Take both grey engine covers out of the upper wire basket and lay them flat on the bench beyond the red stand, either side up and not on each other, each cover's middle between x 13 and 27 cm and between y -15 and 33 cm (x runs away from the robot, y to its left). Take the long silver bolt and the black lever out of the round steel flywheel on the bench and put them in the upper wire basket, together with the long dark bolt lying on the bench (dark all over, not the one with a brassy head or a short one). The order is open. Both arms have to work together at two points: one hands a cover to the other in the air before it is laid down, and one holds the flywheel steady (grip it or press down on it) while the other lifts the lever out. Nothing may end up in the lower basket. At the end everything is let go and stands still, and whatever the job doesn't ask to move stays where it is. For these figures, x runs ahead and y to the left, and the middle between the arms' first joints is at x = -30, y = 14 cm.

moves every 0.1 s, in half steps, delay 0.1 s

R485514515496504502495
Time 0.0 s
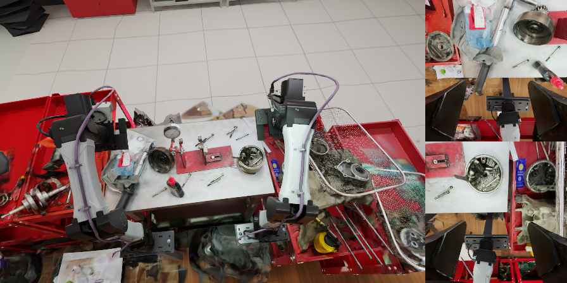C560 R549670353496589546600499510087 L410670341493588546599503510087

R472528530494508506495
R459544545489514509493
R454554557487518511495
R454556563487520511492
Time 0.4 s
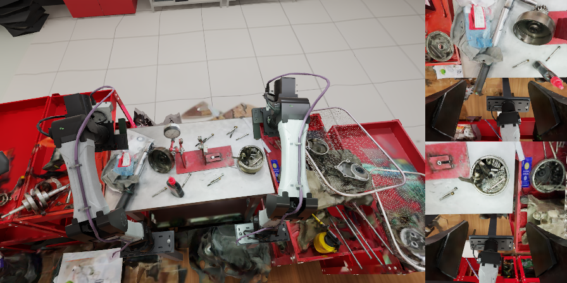C560 R544674356494591542600503508080 L410670341493588546599503510087

R456556563489522511495
R458556563489522513492
R460556562487520513495
R460558562487520515492
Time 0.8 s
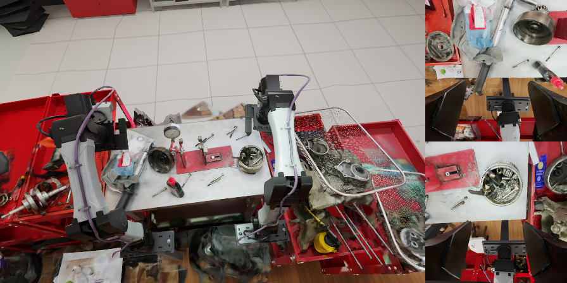C560 R538684365493594534600508499071 L410670341493588546599503510087

R460556563487518515495
R458550565489518517492
R456546567491516519495
R456546567491514521492
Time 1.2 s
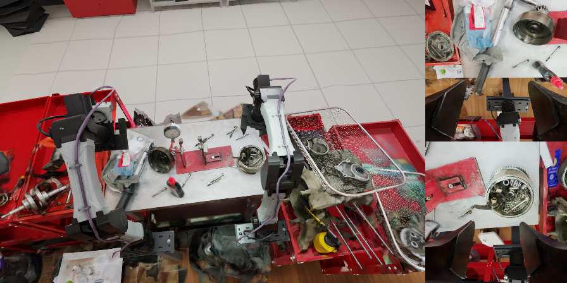C560 R534696374492597524599511489062 L410670341493588546599503510087

R458548565490514523494
R460550565488512523492
R462552564486512523495
R464552562486512525492
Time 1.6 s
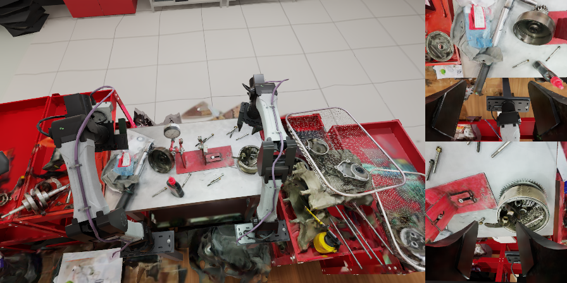C560 R530706384486597518597518481052 L410670341493588546599503510087

R464554558484514525494
R461556552482516525492
R459556549482518525495
R453556543480520523492
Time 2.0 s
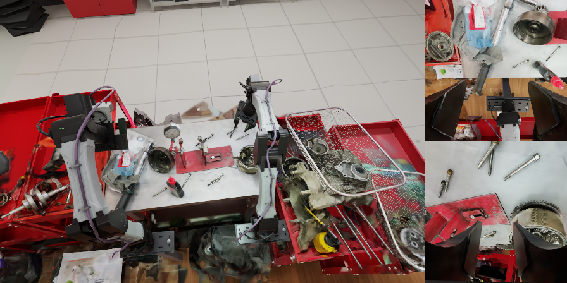C560 R525717394478597513594525475043 L410670341493588546599503510087

R445554537479522521495
R432548524479526517492
R423542507475528512495
R407530488476530506492
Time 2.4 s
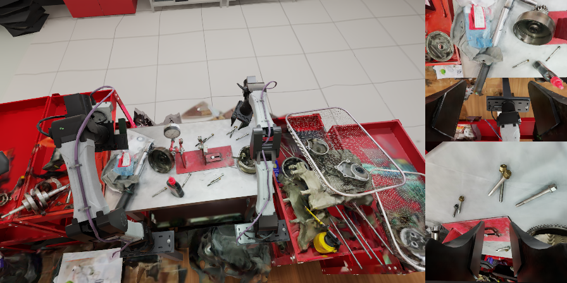C560 R520727403473596511588529463034 L410670341493588546599503510087

R395520483480530503495
R398510469482532497492
R406508466485534489495
R416502462487534483495
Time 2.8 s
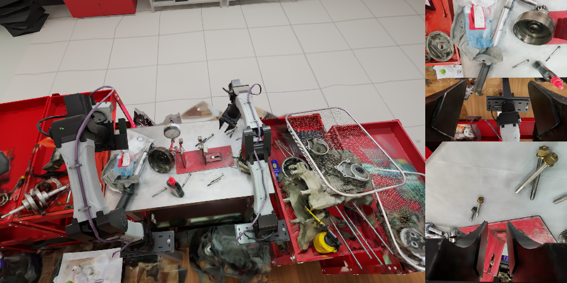C560 R504731401474596506583525451024 L410670341493588546599503510087

R422482469495534482500
R424474467497534480500
R428472465497534480500
R454470473499528484500
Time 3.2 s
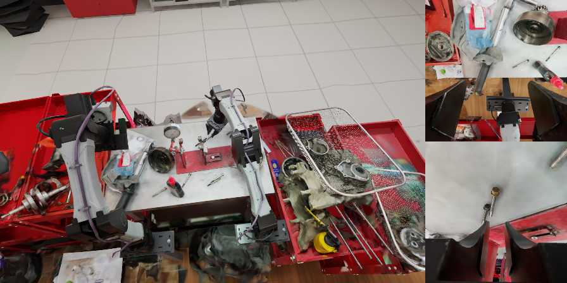C560 R490734396483599504578516440021 L410670341493588546599503510087

R464472476497526486500
R474478476495524486500
R475482476495522486500
R482498471489518485500
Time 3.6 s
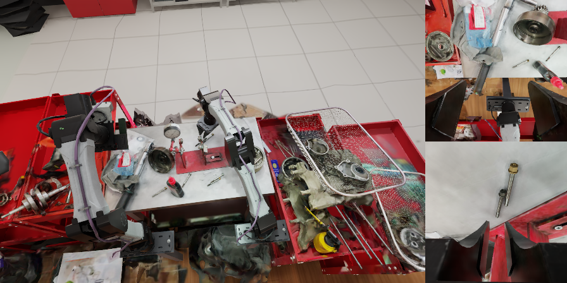C560 R481731394488599508573514433021 L410670341493588546599503510087

R486520463485514485500
R492530465485510487500
R502534466485508487500
R506536470485508489500
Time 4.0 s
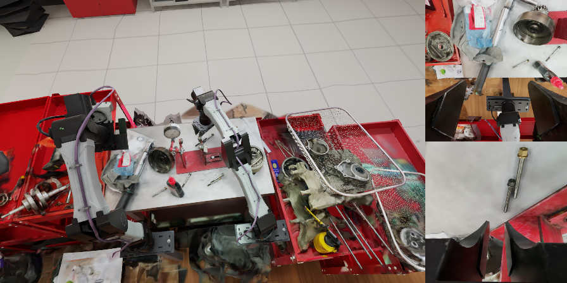C560 R477731393491599509569513429021 L410670341493588546599503510087

R504536472485506489500
R500534474487506489500
R498532476489504491500
R500528476489502491500
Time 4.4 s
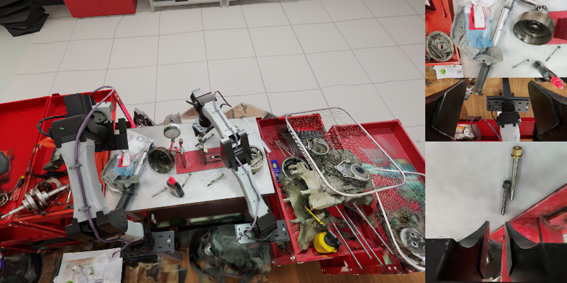C560 R477733392493600507567510427021 L410670341493588546599503510087

R503522478491502491500
R505522480491502491500
R507522482490502493500
R505520482490500493500
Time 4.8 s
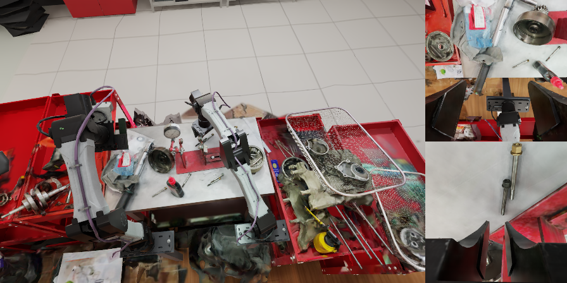C560 R476734392494600507567509426021 L410670341493588546599503510087

R505520482490500493500
R505516482492500493500
R505506486494500496500
R507498488
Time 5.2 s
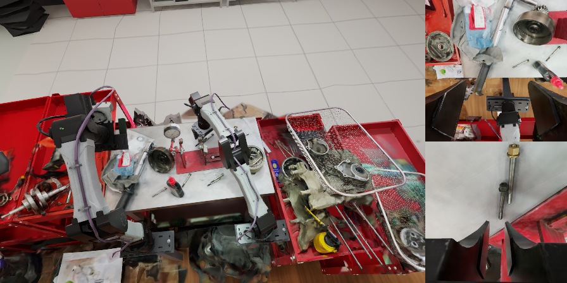C560 R476737390496600504567506426021 L410670341493588546599503510087

R506494494
R504494496
R502492498
R502492500
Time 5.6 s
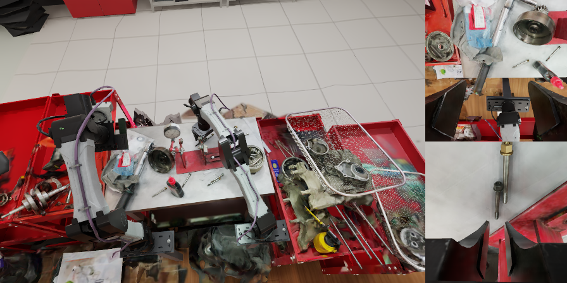C560 R477737389497600502567504426021 L410670341493588546599503510087

R502492502
R500494502
R500494502
R500494502
R500492504
R500492504
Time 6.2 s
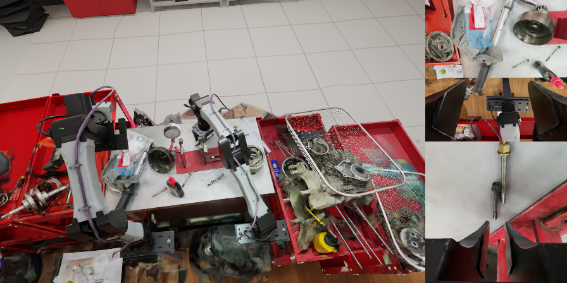C560 R477738389498600502567503426021 L410670341493588546599503510087

R500492504
R490502505
R480512505
R480520507
R480528507
R484534507
R485542509
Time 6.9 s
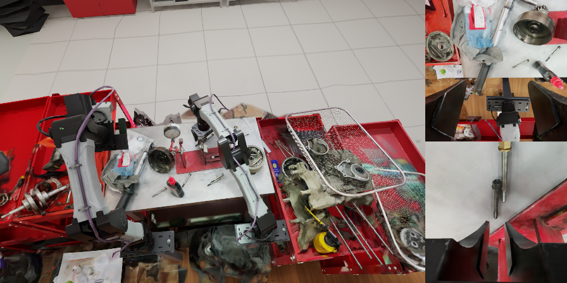C560 R476738388498600502567503426021 L410670341493588546599503510087

R487544509
R485538513
R485530515506500502500
R485524513
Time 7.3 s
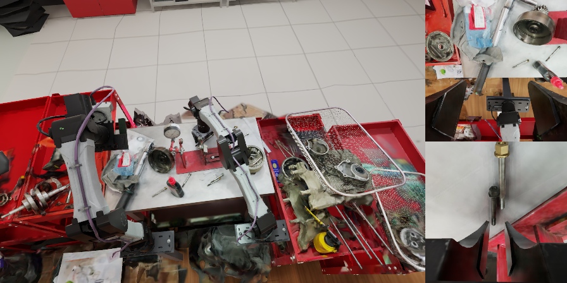C560 R476741388498600501567502426021 L410670341493588546599503510087

R487522511
R488520507
R488516507
R487510509506498504500
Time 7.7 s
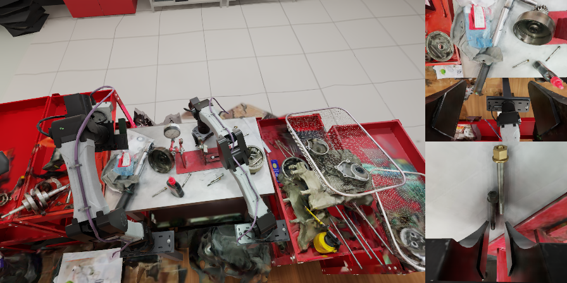C560 R477743387499600500567501425021 L410670341493588546599503510087

R485506513508498505492
R485504513508498505492
R483504515508498505495
R483506515508498505500
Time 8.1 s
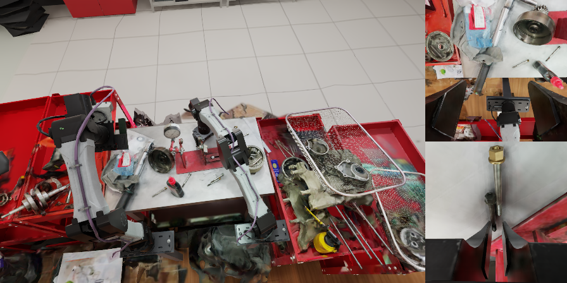C560 R477744387499600499567500425014 L410670341493588546599503510087

R485504513506498504500
R485504511506498504500
R487504509506498504486
R491504507504500502486
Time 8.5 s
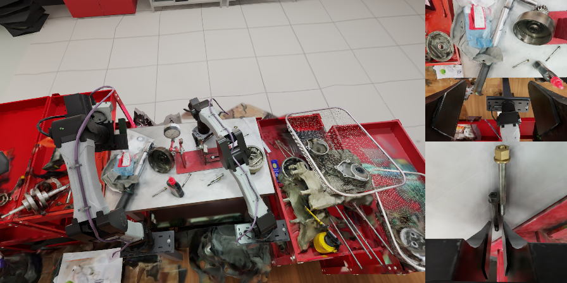C560 R476744388498600501567502426010 L410670341493588546599503510087

R496506504500500500494
R496506502500500500495
R496504502500500500495
R498488502
R498470502
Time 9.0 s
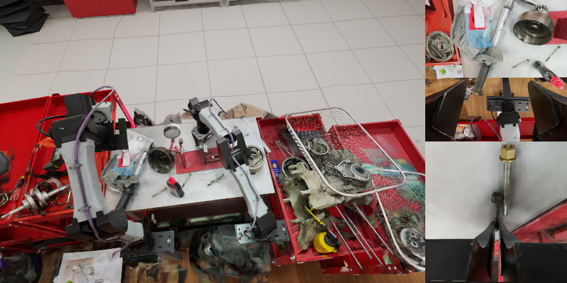C560 R475744388497600502567503426005 L410670341493588546599503510087

R500458500
R509456493
R518478477488502493495
R522498469485502491495
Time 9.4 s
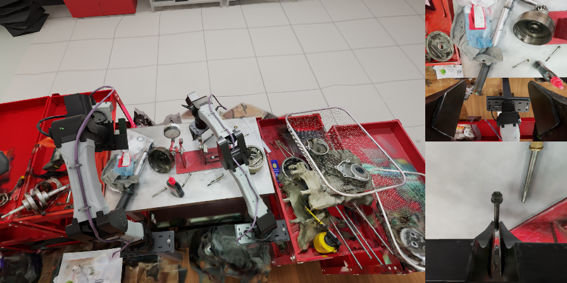C560 R472736393493599510567512427005 L410670341493588546599503510087

R524512468483502491495
R522512469483502491495
R522512469483502491495
R522510469483500491495
